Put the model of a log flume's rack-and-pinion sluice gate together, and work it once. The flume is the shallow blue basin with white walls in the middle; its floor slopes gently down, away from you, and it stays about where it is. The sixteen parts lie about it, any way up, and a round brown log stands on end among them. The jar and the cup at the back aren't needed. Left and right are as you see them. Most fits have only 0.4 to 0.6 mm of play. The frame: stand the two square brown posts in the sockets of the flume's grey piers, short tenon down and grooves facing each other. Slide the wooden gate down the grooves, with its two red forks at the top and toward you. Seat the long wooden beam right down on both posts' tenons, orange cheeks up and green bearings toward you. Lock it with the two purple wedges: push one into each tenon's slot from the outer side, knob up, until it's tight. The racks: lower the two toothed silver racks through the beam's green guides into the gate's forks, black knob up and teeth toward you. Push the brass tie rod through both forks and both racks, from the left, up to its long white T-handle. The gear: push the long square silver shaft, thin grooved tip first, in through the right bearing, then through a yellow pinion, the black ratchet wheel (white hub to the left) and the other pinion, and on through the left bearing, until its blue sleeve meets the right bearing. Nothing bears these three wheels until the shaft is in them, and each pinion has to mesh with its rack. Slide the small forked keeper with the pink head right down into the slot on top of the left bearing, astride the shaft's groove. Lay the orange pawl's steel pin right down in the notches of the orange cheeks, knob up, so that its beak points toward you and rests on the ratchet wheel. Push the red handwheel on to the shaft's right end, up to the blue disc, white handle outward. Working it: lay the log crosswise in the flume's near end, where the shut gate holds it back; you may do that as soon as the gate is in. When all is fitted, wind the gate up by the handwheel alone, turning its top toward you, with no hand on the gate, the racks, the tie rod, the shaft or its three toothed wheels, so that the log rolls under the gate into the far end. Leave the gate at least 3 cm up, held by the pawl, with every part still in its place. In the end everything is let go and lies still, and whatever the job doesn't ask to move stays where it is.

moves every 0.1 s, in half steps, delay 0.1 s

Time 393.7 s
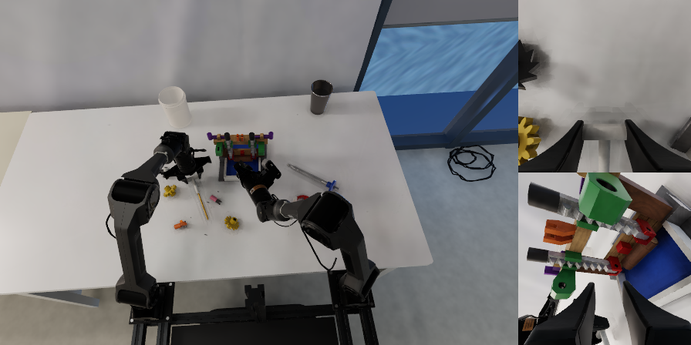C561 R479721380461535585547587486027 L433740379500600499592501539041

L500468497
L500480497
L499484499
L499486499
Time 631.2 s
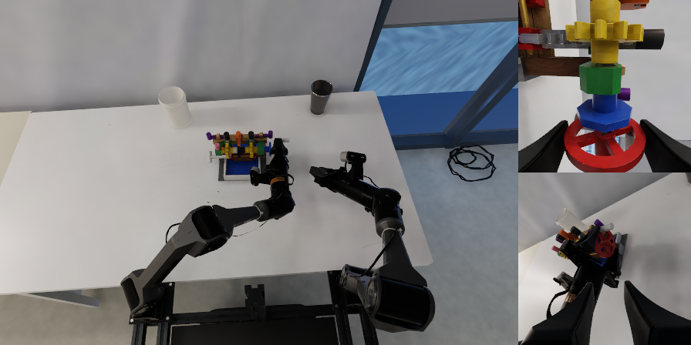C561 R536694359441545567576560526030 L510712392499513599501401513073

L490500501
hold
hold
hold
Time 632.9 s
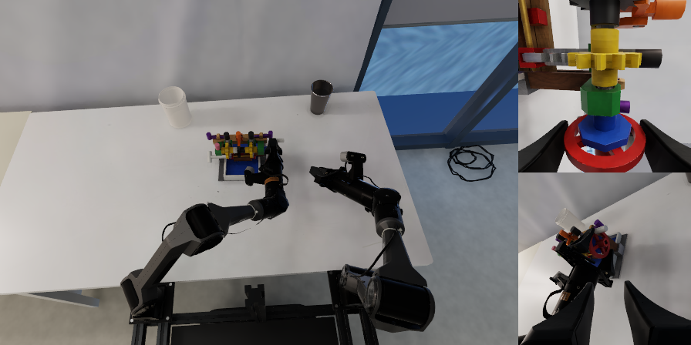C561 R536694359441545567576560526030 L505712392499514599501401514073

L490500501
L491500502
L491500502
L491500502
L491500502
L491498502
L493498501
L493500501
L493500501
L493500501
L493498501
L494500502
L496500501
L496500501
L496500501
L496500501
L496500501
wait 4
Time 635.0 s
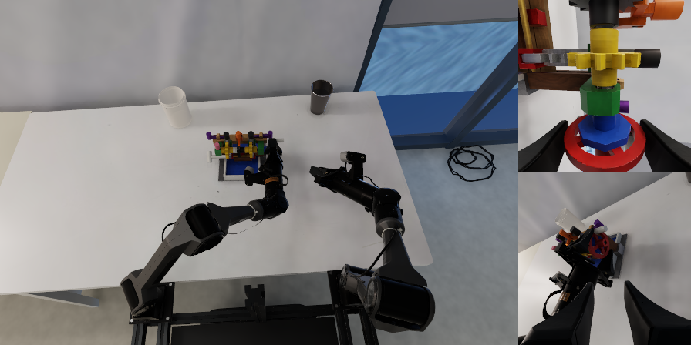C561 R536694359441545567576560526030 L505711391499513599501401513073

hold
R494498502493500504500 L497500500500498500514
R490496506485500510500 L497500500500498500510
R482492513474500515500 L501498480500500500508
R475492517463500519500 L522504456496510498500
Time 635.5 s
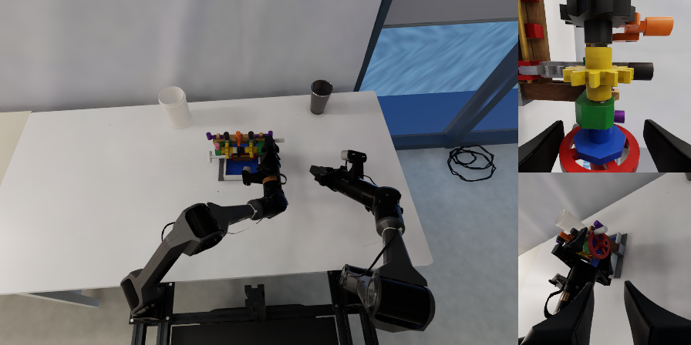C561 R536693360441547566574564521030 L501710392493511599501401511083

R471494518458500522500 L531498438496512498500
R469496517455502521500 L540492427495514497500
R472498517456504517500 L528476427494518500486
R474500515458504513500 L514460429493524504486
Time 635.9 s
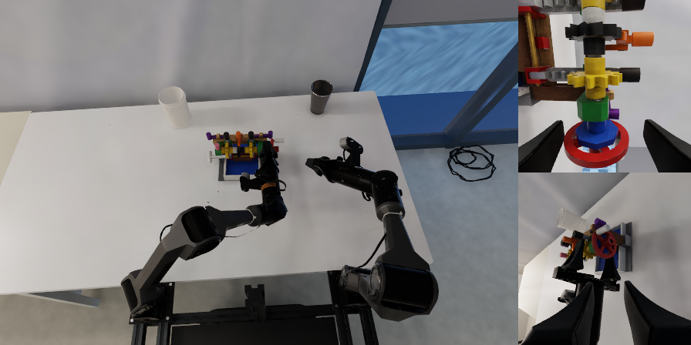C561 R532691363437552558567574506030 L501708385494511599502401511080

R479502513465504509500 L509460441493524504493
R482504510470504508500 L496462453492530509484
R484506512470506508500 L487466458492536515484
R482506513468506507500 L483470459490540519492
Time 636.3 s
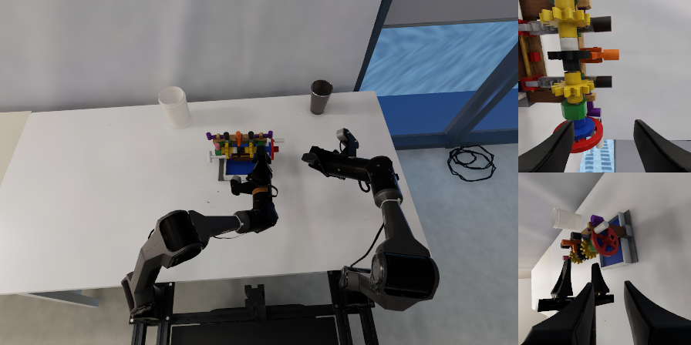C561 R529690366436558550561578488030 L494698376501512599508401512055

R482506516463510506500 L477492465489544523495
R479506519460514506500 L474514467486548526495
R480506520459516505500 L484552479481550530500
R482508522460518503500 L498580489478548530500
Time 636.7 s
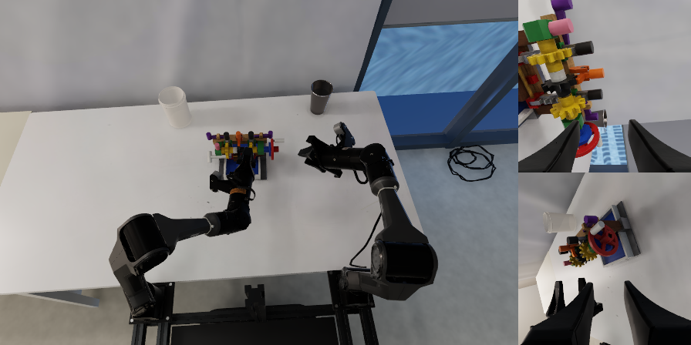C561 R527690369437565543557576468030 L483696374515516597523403513050

R488508516469514501500 L515576490479538521500
R488510516470516500500 L516582488478534520500
R488510519469518501500 L512588489475530520500
R488510516473514500500 L513582488476528518500
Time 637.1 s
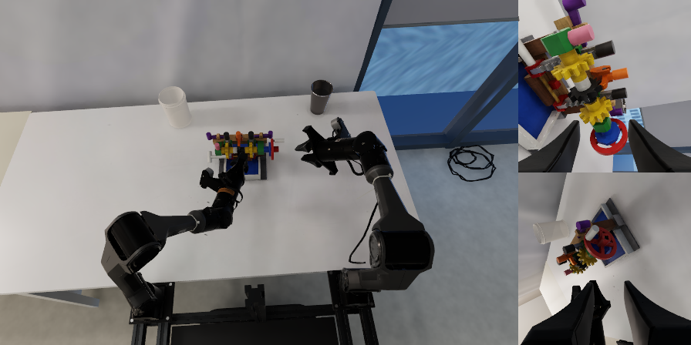C561 R525690372440570538552571453030 L480704375525524594534407515050

R489510521470518500500 L514578485476522516500
R487510522469522498500 L515572481477520513500
R486512529466530498500 L517560480480516510500
R486512529465534497500 L518548481483512507500
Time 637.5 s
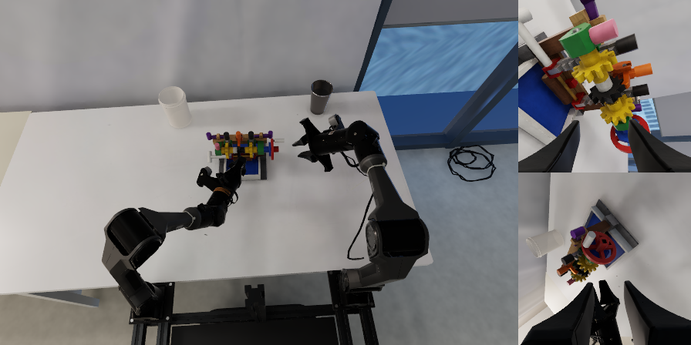C561 R523690375444575534545562436030 L479711375530531590541411517050

R487514533468536497500 L521540481484510506500
R487514533469536495500 L521536481486510505500
R485516535472538496500 L521534481486510505500
R485516535473540494500 L521534481487510503500
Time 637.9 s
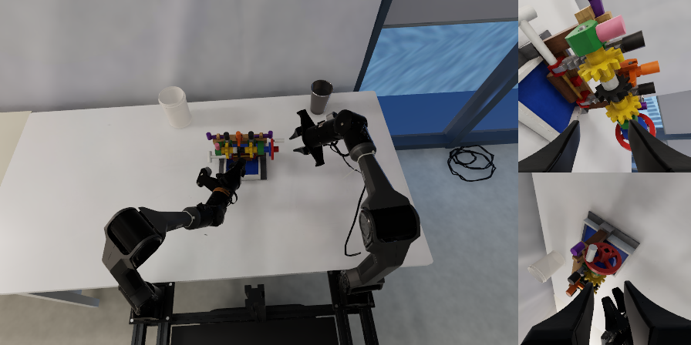C561 R521691381451581531531550419030 L479713375531533589543411519050

R485518537476542494500 L518528484490508504500
R484520539478544496500 L512518489494506502500
R482526534483536496500 L509508492
R484530527487526498500 L506502495
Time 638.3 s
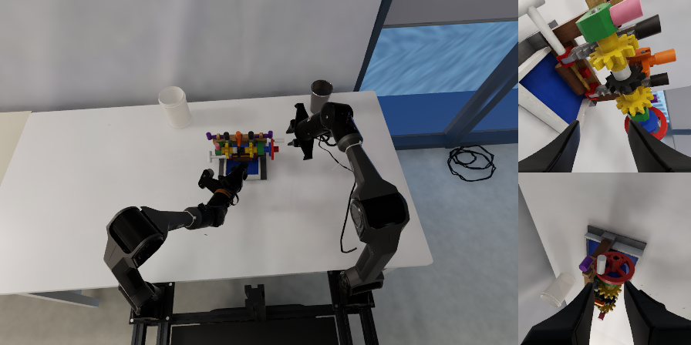C561 R518693388461586532509538408030 L480716373533538586545413521050

R486530523492518497500 L503500497
R487526522496512498500
R490518522500510497500
R492516518
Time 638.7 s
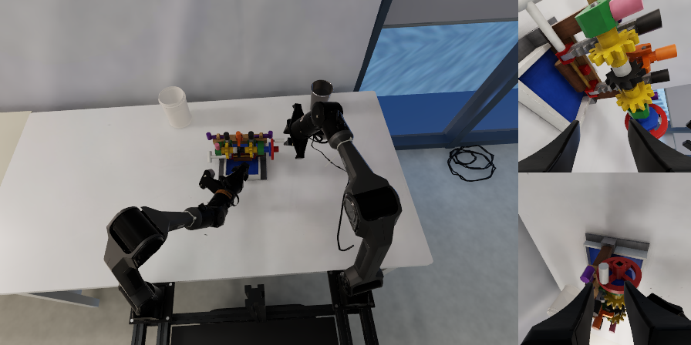C561 R516697390464588531501533406030 L481717373534538586545413521050

R492516515
R491520514
R491522514
R491522511
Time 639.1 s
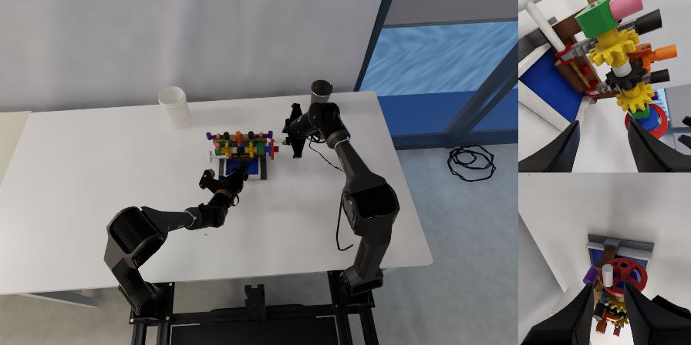C561 R515698391464588532500534406030 L481717373534538586545413521050

R495520507
R497516505
R498514504
R498512504
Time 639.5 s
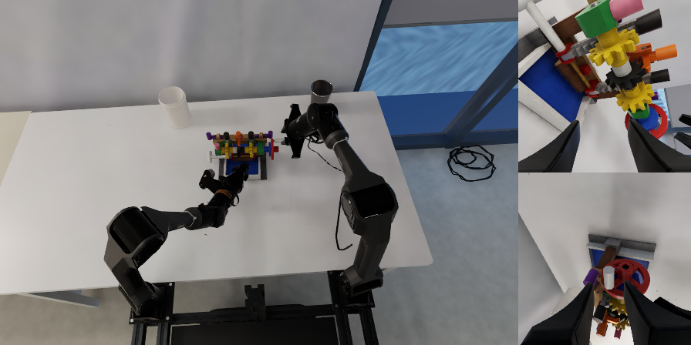C561 R515699392464588532500535406030 L481717373534538586545413521050

R498512504
R498510504
R499508501
hold
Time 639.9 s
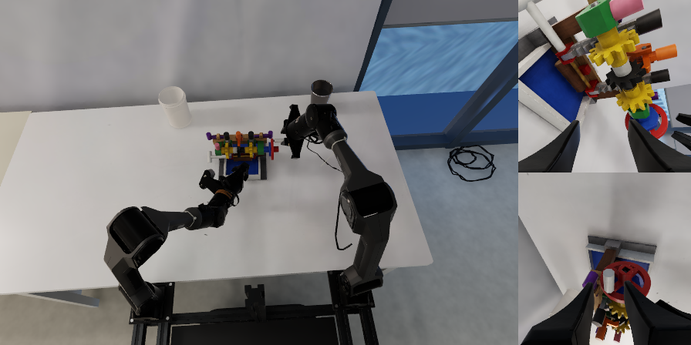C561 R514701392465588532501534406030 L481717373534539586545413521050

hold
hold
hold
R495516507
R491534514503500500500
